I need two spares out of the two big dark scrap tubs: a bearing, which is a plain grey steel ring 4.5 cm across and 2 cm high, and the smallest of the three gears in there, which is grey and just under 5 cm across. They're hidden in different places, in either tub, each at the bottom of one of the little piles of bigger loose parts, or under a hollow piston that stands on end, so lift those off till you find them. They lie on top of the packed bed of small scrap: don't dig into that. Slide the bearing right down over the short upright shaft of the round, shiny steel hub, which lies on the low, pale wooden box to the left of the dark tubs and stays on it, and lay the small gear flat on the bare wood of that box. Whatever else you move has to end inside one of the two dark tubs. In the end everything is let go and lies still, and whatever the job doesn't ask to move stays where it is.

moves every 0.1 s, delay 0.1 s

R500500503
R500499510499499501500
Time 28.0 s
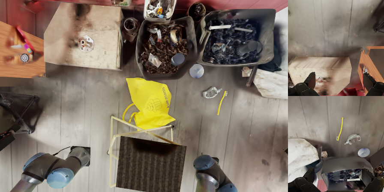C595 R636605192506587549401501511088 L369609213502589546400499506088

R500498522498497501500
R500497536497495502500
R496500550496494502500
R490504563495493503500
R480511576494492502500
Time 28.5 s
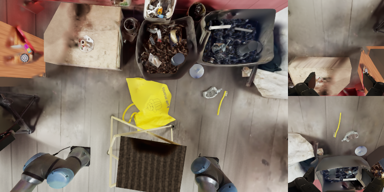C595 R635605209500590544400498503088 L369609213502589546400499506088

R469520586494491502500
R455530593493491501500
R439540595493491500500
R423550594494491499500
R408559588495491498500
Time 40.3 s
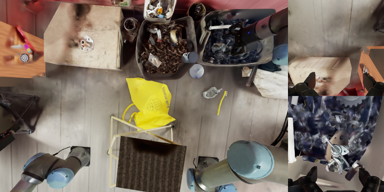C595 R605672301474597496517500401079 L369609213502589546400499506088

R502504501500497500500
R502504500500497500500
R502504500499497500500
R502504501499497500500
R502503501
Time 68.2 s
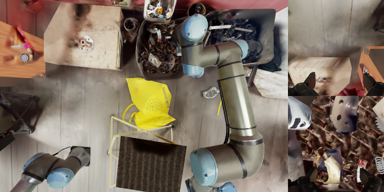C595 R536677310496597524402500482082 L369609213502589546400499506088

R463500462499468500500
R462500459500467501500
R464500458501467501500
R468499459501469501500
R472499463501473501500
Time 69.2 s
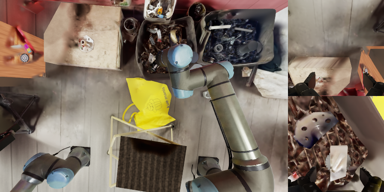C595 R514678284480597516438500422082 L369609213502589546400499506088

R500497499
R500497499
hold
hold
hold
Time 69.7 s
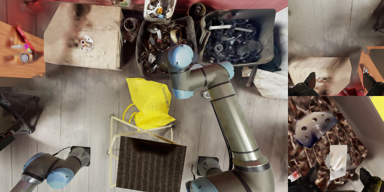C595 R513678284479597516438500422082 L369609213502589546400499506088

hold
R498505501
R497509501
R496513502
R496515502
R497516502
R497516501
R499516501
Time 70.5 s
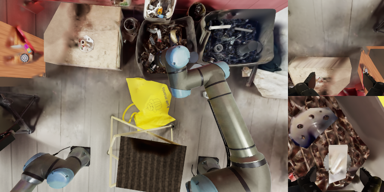C595 R512683285479596516438500422082 L369609213502589546400499506088

R499516500
R500511500
R500511500
R500511500
R500512500
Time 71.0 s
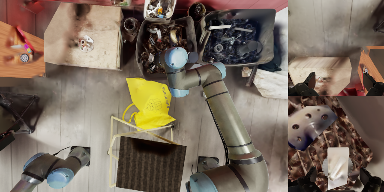C595 R512687285479596516438500422082 L369609213502589546400499506088

R500510500500500499495
R500510500500500499495
R500511500500500500495
R500510500
R500507500
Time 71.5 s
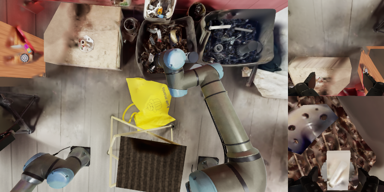C595 R512691285479596516438500422077 L369609213502589546400499506088

R500504500
R500503500
R500503501
R500503501500500499460
R500501501500500499460
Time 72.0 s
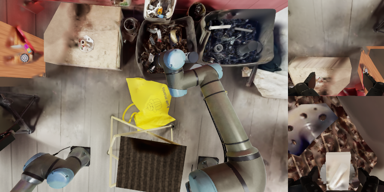C595 R512692285479597516438500422075 L369609213502589546400499506088

R500500500500500500460
R500500500500500500460
R500500500500500500460
R501500500500500500460
R500495500
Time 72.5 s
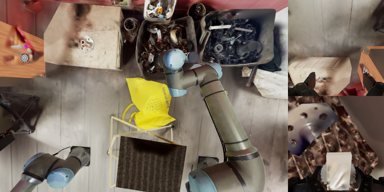C595 R512692285480597516438500422064 L369609213502589546400499506088

R500491500
R500486500
R499483501
R499488501
R500493501
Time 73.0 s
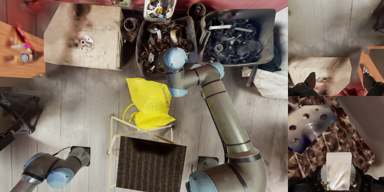C595 R512688285480597516438500422064 L369609213502589546400499506088

R500496501
R500496500
R500498500
hold
hold
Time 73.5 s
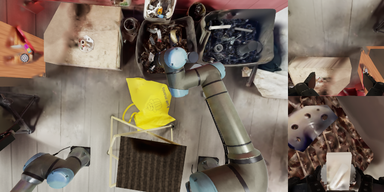C595 R512687285479597516438500422064 L369609213502589546400499506088

hold
R502500500500502500490
R507500501499507499490
R515500502499514499490
R523500503499520499490
R529499503499525499490
R532498503499529499490
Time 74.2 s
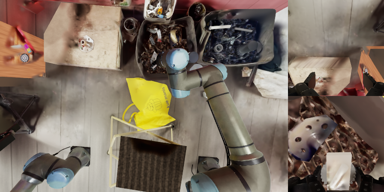C595 R517687286484597518424500435064 L369609213502589546400499506088

R534498502500531500490
R534498501501530500490
R532498501501528500490
R528498500501525500490
R522498500501520500490
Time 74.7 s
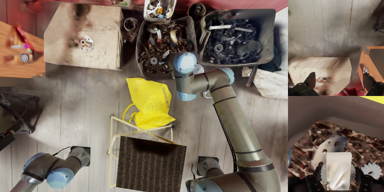C595 R532687286494597524403500476064 L369609213502589546400499506088

R514498500501512500490
R506499501501505500490
hold
hold
hold
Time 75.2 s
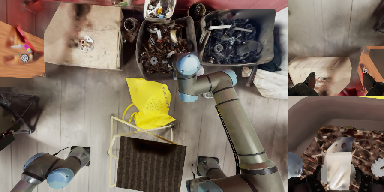C595 R537687286497597526401500490064 L369609213502589546400499506088

hold
R500503500
R500507500
R500510500
R500513499
R500513499
R500513499
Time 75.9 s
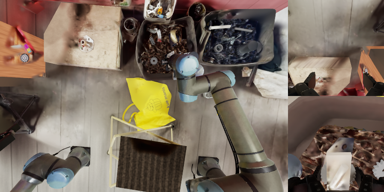C595 R537689286497597526400500490064 L369609213502589546400499506088

R500510500
R500507500
R500504500500500500514
R500503500500500500512
R500503499499500500512
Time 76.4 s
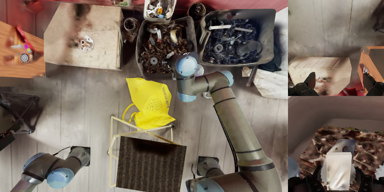C595 R537691286497596526400500490070 L369609213502589546400499506088

R500502500499500500506
R500497500
R500492500
R500487500
R500483501
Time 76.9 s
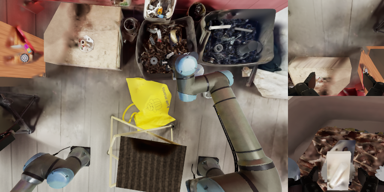C595 R537691286497597525400500490076 L369609213502589546400499506088

R500484501
R500484500
R500484500
R500484500
R499489501
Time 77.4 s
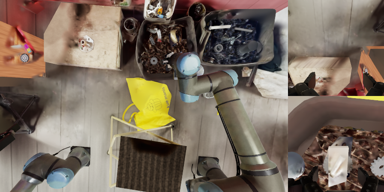C595 R537685286497597525400500490076 L369609213502589546400499506088

R499494500
R500497500
R500498499
R500498500
R500498500
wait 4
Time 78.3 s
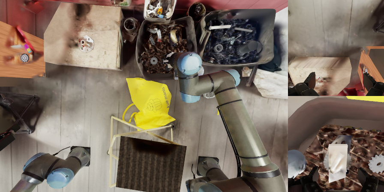C595 R537683286497597525400500490076 L369609213502589546400499506088

hold
R510479495500501500500
R528441485500504500500
R536427479500505500500
R523454486500503500500
R507489495
R500503500
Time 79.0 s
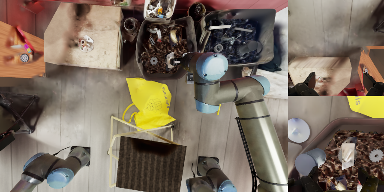C595 R547662281498597526400500494076 L369609213502589546400499506088

R500503500
R500503500
R500503500
R500502500
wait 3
R517503509500502500500
R560509529500504500500
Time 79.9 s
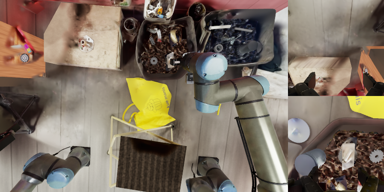C595 R548663281499597525400500495076 L369609213502589546400499506088

R614516549500507500500
R649520554501509500500
R601513533501506500500
R590511523500506500500
R565508514500504500500
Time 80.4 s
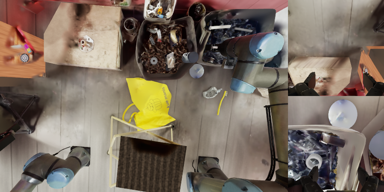C595 R594670298501597526400500504076 L369609213502589546400499506088

R555507511500504500500
R512501503
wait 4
R500504501
R500509502
R500513503
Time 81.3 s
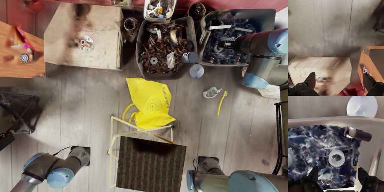C595 R608673301502597526400500508076 L369609213502589546400499506088

R500515503
R500515503
R500514503
R500514502
R500514502
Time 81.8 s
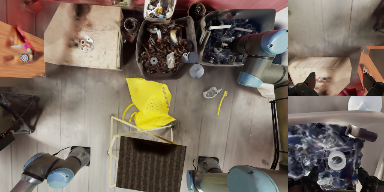C595 R609679303502597526400500508076 L369609213502589546400499506088

R500515502
R500514502
R500509500
R500508500500500500491
R500509500500500500491
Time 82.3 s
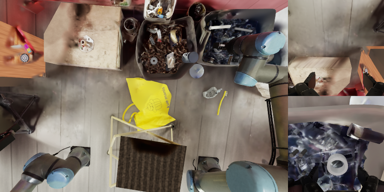C595 R609684303502597526400500508075 L369609213502589546400499506088

R500509500500500500492
R500509499500500500494
R500509500500500500494
R500509500500500500494
R500507500
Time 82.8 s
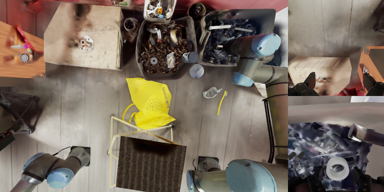C595 R609688303502597526400500508061 L369609213502589546400499506088

R500504499
R500502500
hold
hold
R500500500500500500460
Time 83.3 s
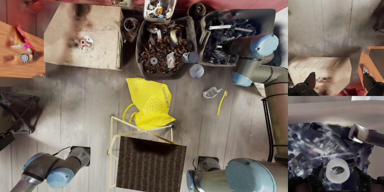C595 R609689303502597526400500508061 L369609213502589546400499506088

R500500500500500500460
R500501500500500500460
R500501500500500500460
R500501500500500500460
R500501500500500500460
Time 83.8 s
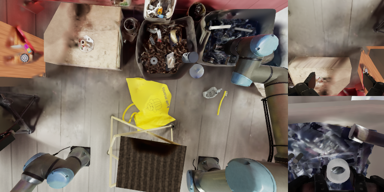C595 R609689303502597526400500508044 L369609213502589546400499506088

R500495500
R500490500
R500485499
R500480501
R500486501
R500491501
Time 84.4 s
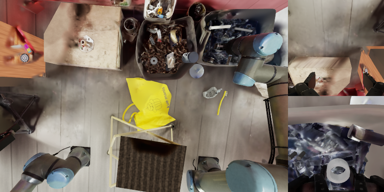C595 R609685303502597525400500508044 L369609213502589546400499506088

R500496500
R500496500
R500496500
R500496501
R500497501
hold
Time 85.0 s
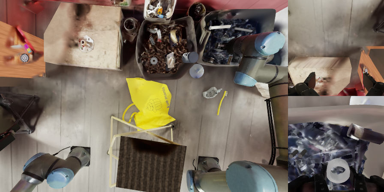C595 R609684303502597526400500508044 L369609213502589546400499506088

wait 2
R489485501500497500490
R465454501500492500490
R443426498500488500490
R447430496500489500490
R472463496500494500490
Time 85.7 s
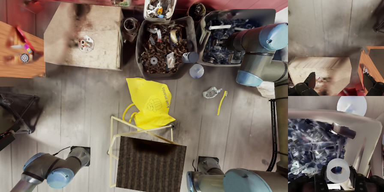C595 R593663303499597526400500496044 L369609213502589546400499506088

R492491499
hold
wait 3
R480506503500498500490
R429518508500491500490
R367535508500483500490
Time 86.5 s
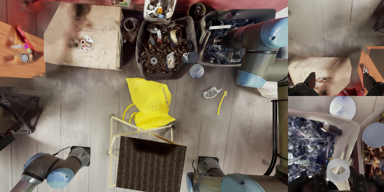C595 R582662304498597526400500491044 L369609213502589546400499506088

R396528504500487500490
R384533493500486500490
R381533485500485500490
R396530486499487500490
R444518489499493500490
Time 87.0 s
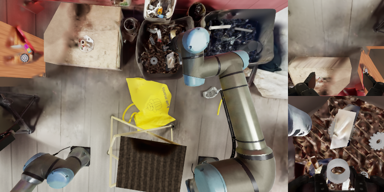C595 R525677301491597525406500467044 L369609213502589546400499506088

R481508496
R485507496
hold
R501502500
hold
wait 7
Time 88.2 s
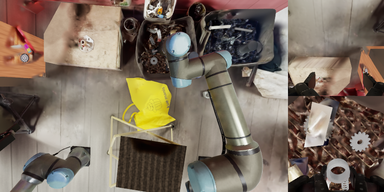C595 R520679300491597524406500465044 L369609213502589546400499506088

R500505500
R500509500
R500512500
R500511500
R500512500
R500512501
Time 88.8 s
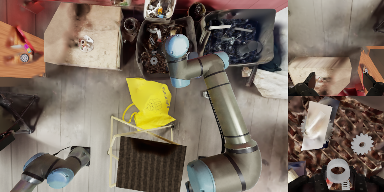C595 R521684300491597524406499465044 L369609213502589546400499506088

R500512501
R500511501
R499507500
R499507500
R500507500
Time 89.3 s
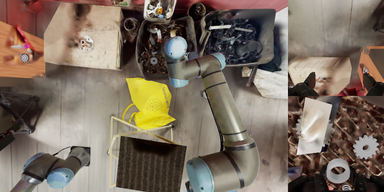C595 R521688300491597524406499465044 L369609213502589546400499506088

R500508500
R500504500
hold
R499500500501500500514
R499500500501500500514
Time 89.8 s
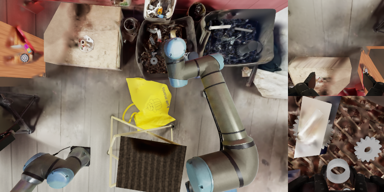C595 R521690300491597524406500465044 L369609213502589546400499506088

R500500500500500500514
R500499500500500500508
R499494500
R500490500
R500484500
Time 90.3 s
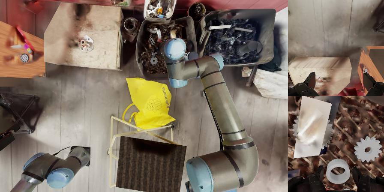C595 R521690300491597524406500465058 L369609213502589546400499506088

R500482501
R500483501
R500483501
R500487500
R500492500
